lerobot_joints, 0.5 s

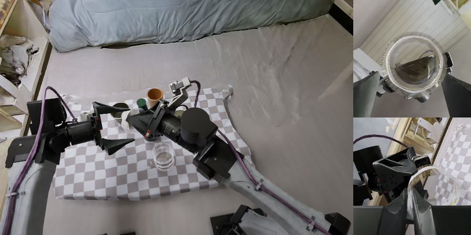R joints 38 74 68 5 -9 58, 309 64 331, 68 73 -1, 38 -36 -85, 6. L joints 0 83 85 -52 63 -85, 306 85 301, 30 -89 -35, 72 -3 70, 87. Camera 57 -17 755, 48 -8 -87, -16 -99 0
{"right_j1.pos": 38.3, "right_j2.pos": 74.4, "right_j3.pos": 68.4, "right_j4.pos": 5.4, "right_j5.pos": -8.6, "right_j6.pos": 58.3, "right_grip.pos": 7, "left_j1.pos": 0.3, "left_j2.pos": 83.0, "left_j3.pos": 85.0, "left_j4.pos": -52.1, "left_j5.pos": 63.0, "left_j6.pos": -84.9, "left_grip.pos": 100}

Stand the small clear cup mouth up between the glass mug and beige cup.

{"right_j1.pos": 38.7, "right_j2.pos": 77.5, "right_j3.pos": 71.9, "right_j4.pos": -4.6, "right_j5.pos": -10.9, "right_j6.pos": 46.4, "right_grip.pos": 0, "left_j1.pos": 11.5, "left_j2.pos": 84.5, "left_j3.pos": 90.1, "left_j4.pos": -64.7, "left_j5.pos": 60.0, "left_j6.pos": -71.2, "left_grip.pos": 100}
